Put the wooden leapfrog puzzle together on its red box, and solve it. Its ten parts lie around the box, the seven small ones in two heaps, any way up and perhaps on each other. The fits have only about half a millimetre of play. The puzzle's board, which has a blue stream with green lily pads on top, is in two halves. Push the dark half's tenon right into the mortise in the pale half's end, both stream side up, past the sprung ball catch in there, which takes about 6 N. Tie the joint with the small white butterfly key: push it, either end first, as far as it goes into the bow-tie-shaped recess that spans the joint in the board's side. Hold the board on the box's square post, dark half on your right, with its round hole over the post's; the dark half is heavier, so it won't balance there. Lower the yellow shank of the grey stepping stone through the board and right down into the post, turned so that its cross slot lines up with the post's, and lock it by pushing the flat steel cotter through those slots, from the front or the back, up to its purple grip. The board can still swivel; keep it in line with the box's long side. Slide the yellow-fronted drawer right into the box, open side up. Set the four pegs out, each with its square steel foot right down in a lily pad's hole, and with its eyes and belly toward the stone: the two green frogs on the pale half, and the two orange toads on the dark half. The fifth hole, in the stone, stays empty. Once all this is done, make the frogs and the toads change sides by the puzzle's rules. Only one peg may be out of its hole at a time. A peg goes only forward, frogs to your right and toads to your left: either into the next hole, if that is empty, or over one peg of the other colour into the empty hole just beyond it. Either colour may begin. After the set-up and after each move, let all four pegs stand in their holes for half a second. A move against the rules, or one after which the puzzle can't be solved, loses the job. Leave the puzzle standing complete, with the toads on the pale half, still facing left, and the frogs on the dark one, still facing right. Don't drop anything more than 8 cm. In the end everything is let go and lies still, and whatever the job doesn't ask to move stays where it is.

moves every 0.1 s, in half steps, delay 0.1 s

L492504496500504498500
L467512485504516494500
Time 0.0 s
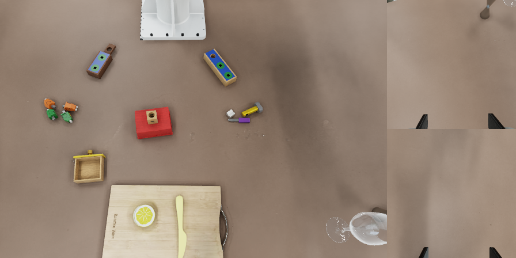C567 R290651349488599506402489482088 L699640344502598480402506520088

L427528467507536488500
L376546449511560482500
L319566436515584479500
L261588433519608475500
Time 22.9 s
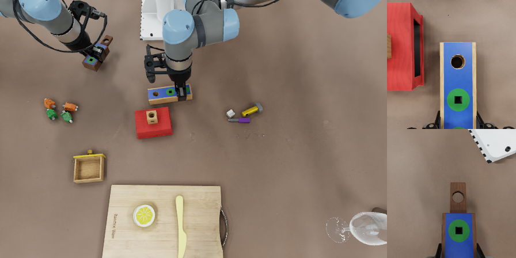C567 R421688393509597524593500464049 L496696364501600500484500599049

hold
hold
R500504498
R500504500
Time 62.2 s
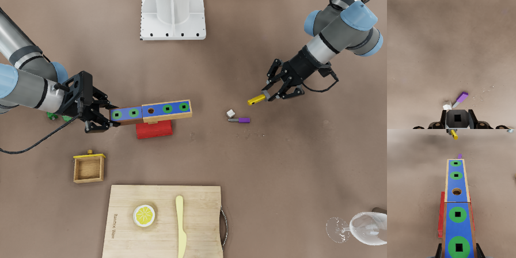C567 R451679332564576511516500401049 L566679353449582475542499409036

hold
hold
hold
hold
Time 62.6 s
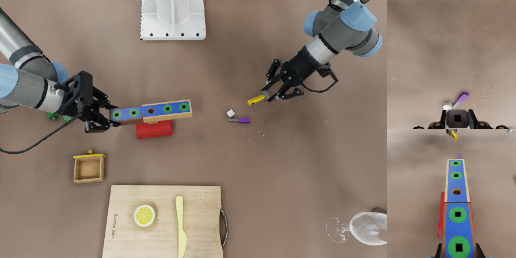C567 R451679332564576511516500401049 L566679353449582475542499409036

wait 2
L498498500502498500490
L492496498504494502490
L480490493508488504490
L466486491514482509490
L451480486519474513490
L437474483523466515490
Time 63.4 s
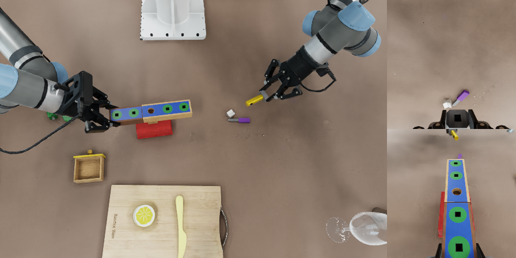C567 R451679332564576511516500401049 L563678353448582476547504412036

L423466479529458517490
L413460476533452521490
L403454476537448524490
L395450477541444526490
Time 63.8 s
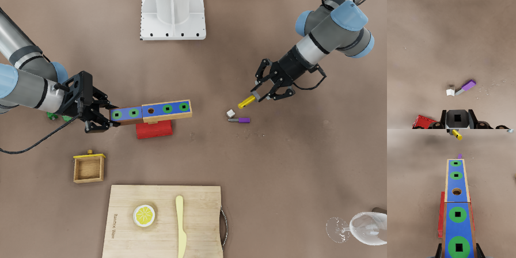C567 R451679332564576511516500401049 L553674350446581476562518423036

L389444477545440526490
L385440479549438526490
L383436479551438526490
L383434481551438528490
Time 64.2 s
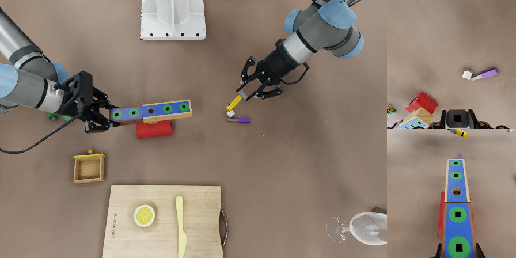C567 R451679332564576511516500401049 L542668348443579477574536443036

L385432483551438528490
L387430485551438526490
L392430487551442524490
L398430490549444524490
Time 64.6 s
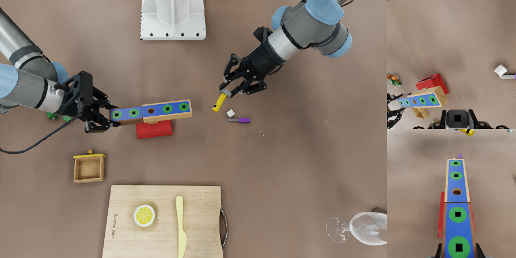C567 R451679332564576511516500401049 L528660345440577478580554473036

L404434492545448522490
L414438494541454520490
L424444495537458518490
L436452497533466515490
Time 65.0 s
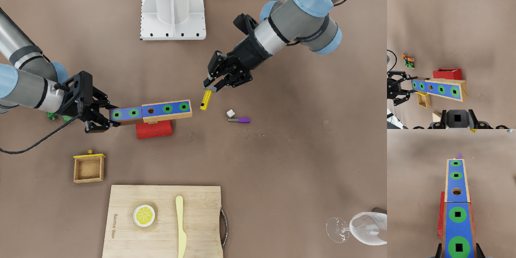C567 R451679332564576511516500401049 L515651344438575480576565505036

L450462500526472511490
L464472500520480509490
L478482499512488505490
L486490499508494502490
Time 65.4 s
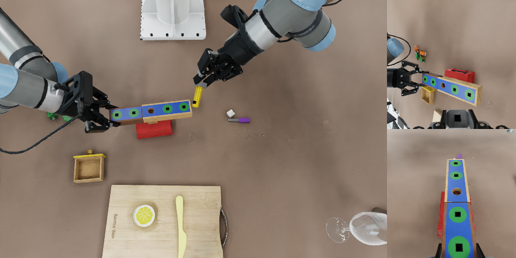C567 R451679332564576511516500401049 L509647344436575480572567521036

L492494500
L496496500
hold
hold
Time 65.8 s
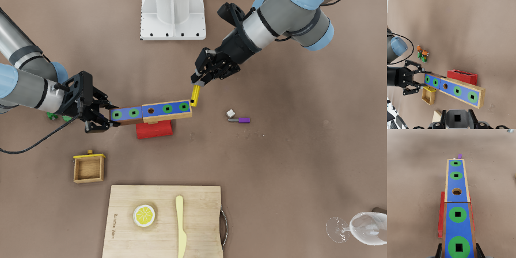C567 R451679332564576511516500401049 L508646344436575481571567523036

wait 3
L500502500500498502490
L496504498504494502490
L488506495508490504490
L480508493516482507490
L470510493522476509490
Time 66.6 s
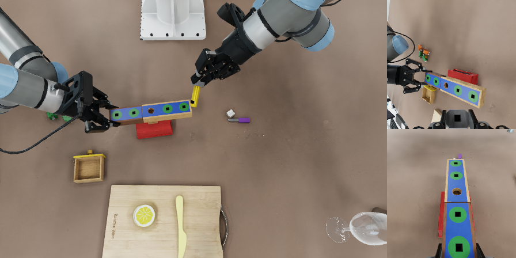C567 R451679332564576511516500401049 L508647343436574481570567526036

L462514490529470513490
L454516488535464516490
L449518486541458518490
L443518485547454518490
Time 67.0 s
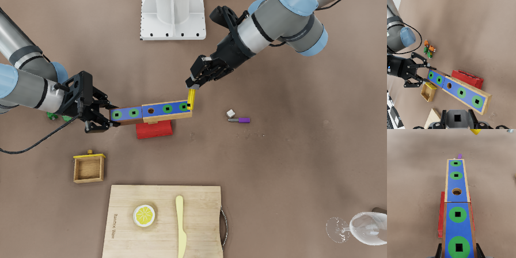C567 R451679332564576511516500401049 L504648342435573481563566541036

L437520485551450520490
L433520483555448520490
L429520483559446521490
L427518485561444521490
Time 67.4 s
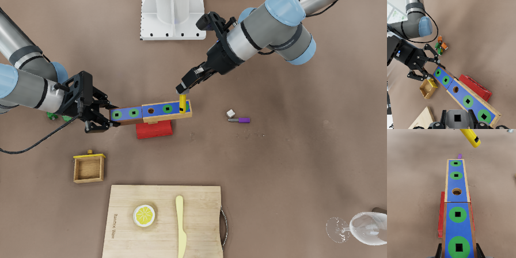C567 R451679332564576511516500401049 L496650339432571483544558568036

L427518485561444521490
L427516487561444521490
L428514489561446521490
L430514489559448519490
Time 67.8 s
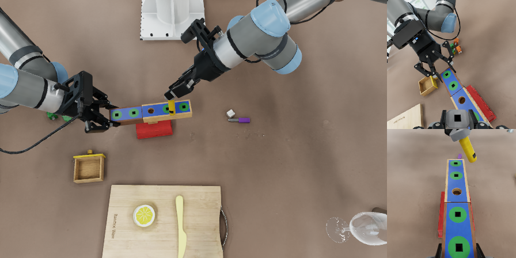C567 R451679332564576511516500401049 L487653337430570484521541589036

L434512491557452519490
L438510493555456516490
L442510495551460514490
L448508496545464514490
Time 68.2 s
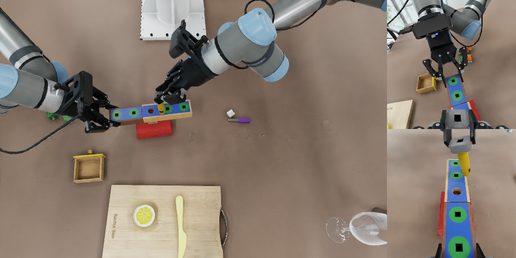C567 R451679332564576511516500401049 L481654336428568486502522598036

L456506498538470512490
L464504498530476509490
L472504501522482507490
L482502501514488503490
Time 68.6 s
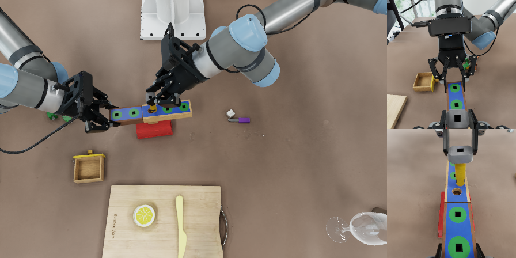C567 R451679332564576511516500401049 L475654335426566487487505599036

L488502501508494502490
L492502502
L496502502
L496500504
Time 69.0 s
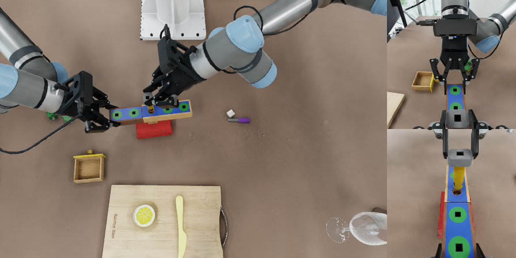C567 R451679332564576511516500401049 L474655335426566487484500599036

L498500504
hold
hold
hold
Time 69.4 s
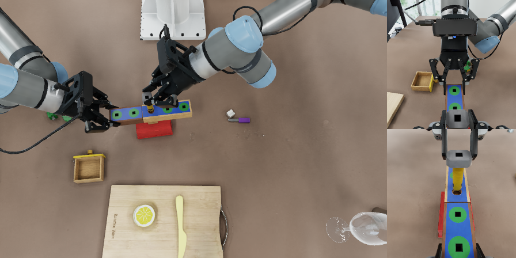C567 R451679332564576511516500401049 L473655335426566488484500599036

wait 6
L502504498
L502506498
L502506498500500502490
L502508498
L502508498500498504490
L500508500
L500508500
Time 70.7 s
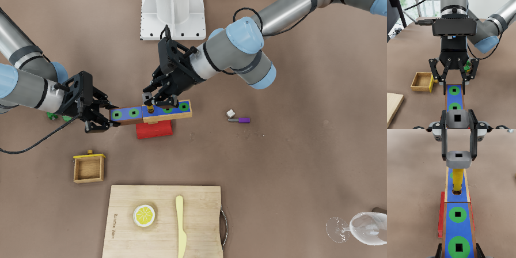C567 R451679332564576511516500401049 L474655335425565487484500599036

L500510500500500504490
L500510500
L500508500500500504490
L500506500
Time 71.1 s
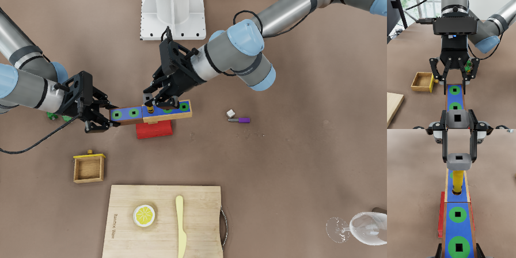C567 R451679332564576511516500401049 L474656335424564487484500599036

hold
hold
L500504502
L500504502
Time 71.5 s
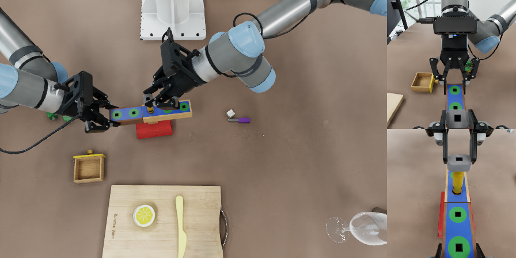C567 R451679332564576511516500401049 L474657335424563487483500599036

L500504502
L500504500
L500504500
L500504500
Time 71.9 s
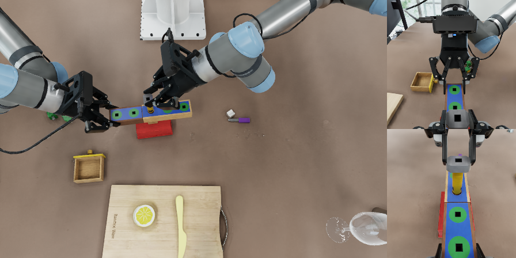C567 R451679332564576511516500401049 L474657335424563487483500599036

L500504500
hold
L500502500
L500502500
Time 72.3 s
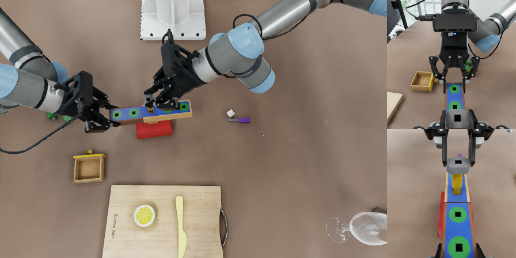C567 R451679332564576511516500401049 L474658335424563487483500599036

L500502500
L500504500
L500506500
L500506500
L500508500
L498506500
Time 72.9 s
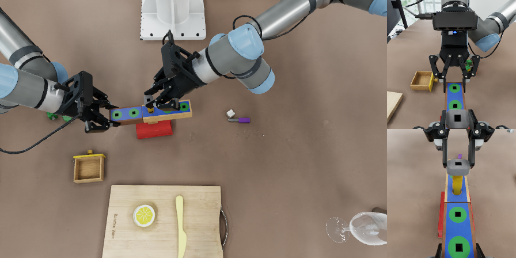C567 R451679332564576511516500401049 L474659335424563487483500599036

L498506500
L498506500
L498506500
L498506500
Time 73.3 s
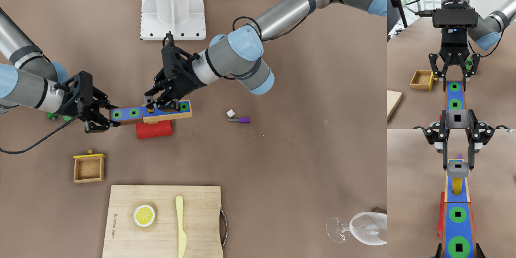C567 R451679332564576511516500401049 L474660335424563487483500599036

L498504500
L498504500
L498506500
L498506500
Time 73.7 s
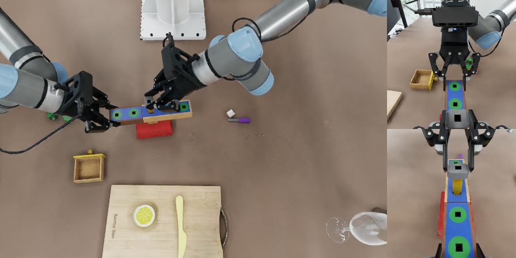C567 R451679332564576511516500401049 L474661335424563487483500599036

L500508500
L498506500
L498506500
L498506500
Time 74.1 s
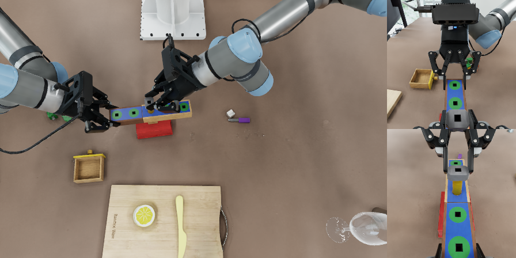C567 R451679332564576511516500401049 L474662335424563487483500599036

L498506500
L498506500
L498504500
L498504500
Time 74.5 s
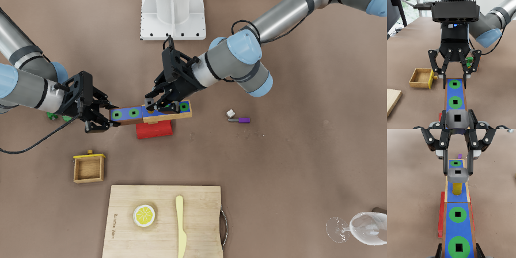C567 R451679332564576511516500401049 L474663335424563487483500599036

L498504500
L498506500
L498506500
L498506500
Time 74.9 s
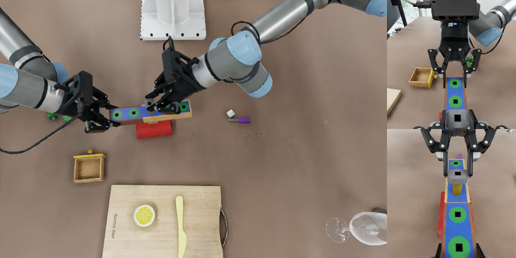C567 R451679332564576511516500401049 L474664335424563487483500599036

L498506500
L500504500
L500504500
L500506500
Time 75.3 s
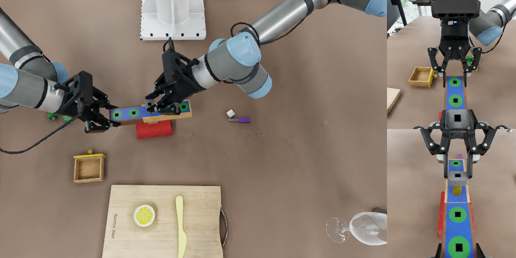C567 R451679332564576511516500401049 L474665335424563487483500599036

L498506500
L498508500
L500508500
L500508500
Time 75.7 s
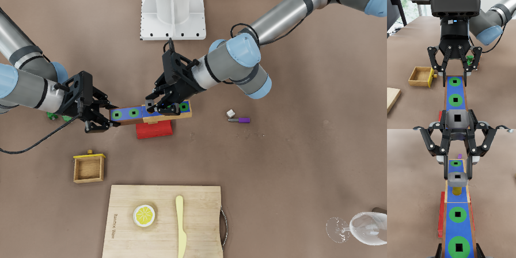C567 R451679332564576511516500401049 L474665335424563487483500599036

L500508500
L500508500
L500508500
L500508500
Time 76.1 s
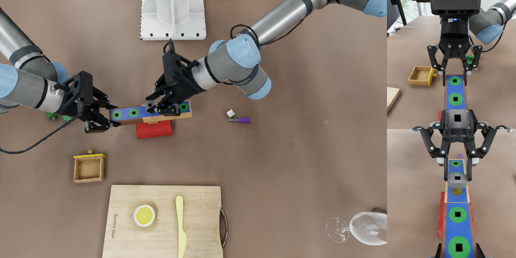C567 R451679332564576511516500401049 L474666335423563487483500599036

L500508500
L500508500
L500508500
L500510500
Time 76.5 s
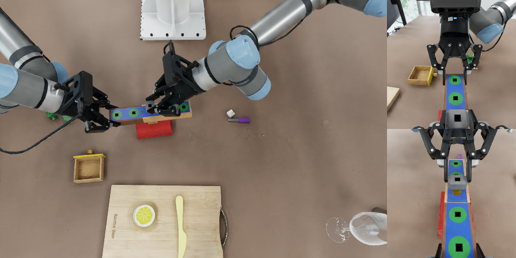C567 R451679332564576511516500401049 L474667335423563487483500599036

L500510500
L500510500
L500510500
L500508500
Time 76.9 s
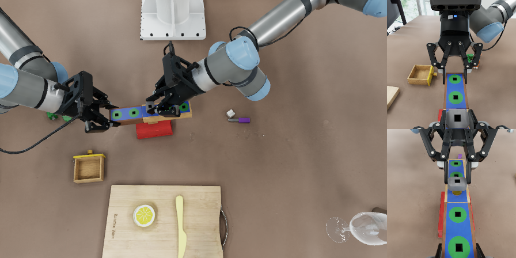C567 R451679332564576511516500401049 L474668335423563487483500599036

L500508500
L500508500
L500510500
L500510500
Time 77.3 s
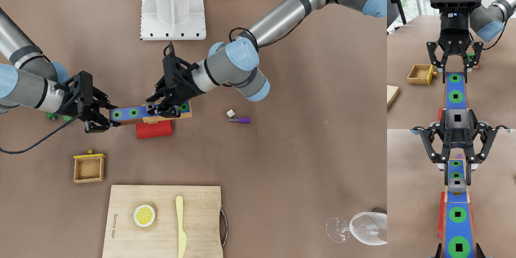C567 R451679332564576511516500401049 L474669335423563487483500599036

L500510500
L500508500
L500508500
L500508500
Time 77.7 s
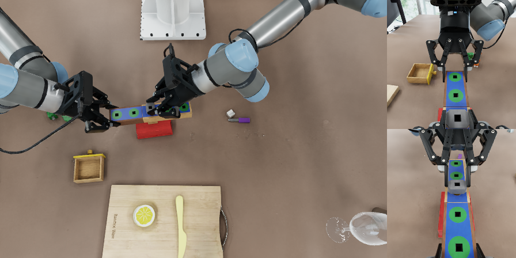C567 R451679332564576511516500401049 L474670335423563487483500599036

L500510500
L500510500
L500510500
L502510500
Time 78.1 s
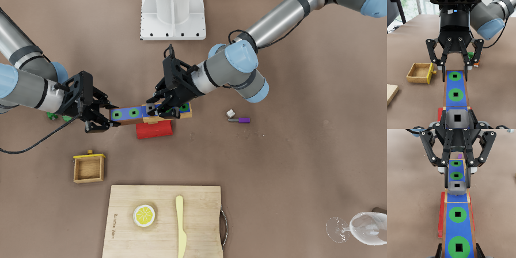C567 R451679332564576511516500401049 L474671335423563487483500599036

L502510500
L502510500
L502510500
L502510500
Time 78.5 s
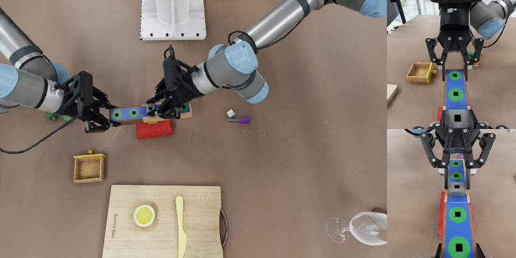C567 R451679332564576511516500401049 L474671335423563487484500599036

L502508500
L500500500
hold
hold
hold
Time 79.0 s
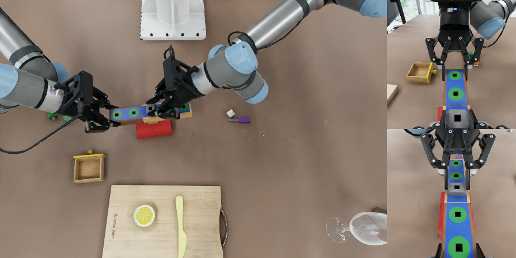C567 R451679332564576511516500401049 L474671335423563487483500599036

hold
hold
hold
L500500500500500502518
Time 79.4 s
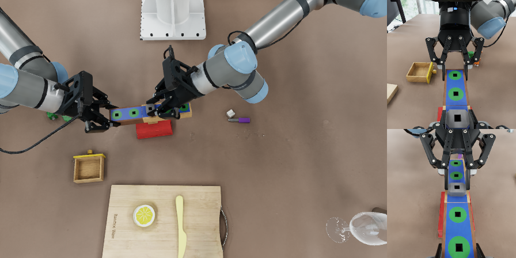C567 R451679332564576511516500401049 L474671335423563487483500599036

L500500500500500502518
L500500500500500502518
L500500500500500500518
L500500500500500500513
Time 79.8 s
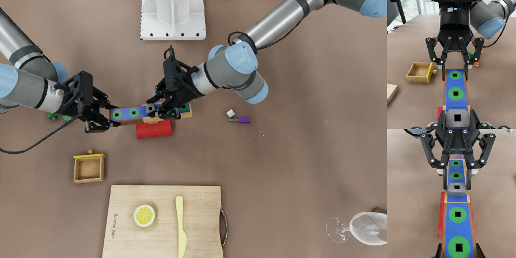C567 R451679332564576511516500401049 L474672335423563487483500599047

hold
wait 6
L518484503
L538468506
L542462506
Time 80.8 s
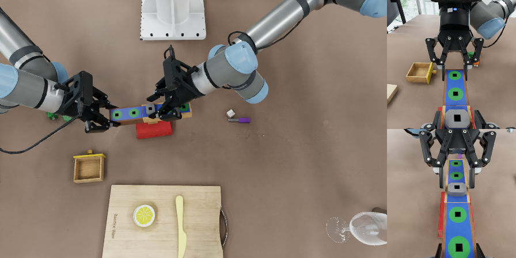C567 R451679332564576511516500401049 L474671335423563487483500599054

L542460504
L532462503
L526464503
L518454501
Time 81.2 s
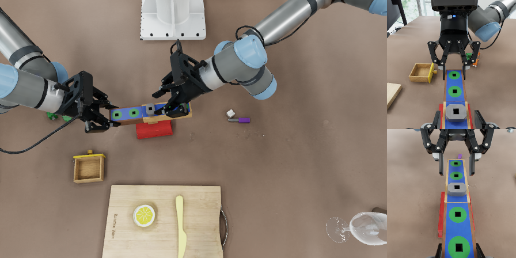C567 R451679332564576511516500401049 L479666336423563487484500599054

L512442501
L508412500
L506384500
L504400498
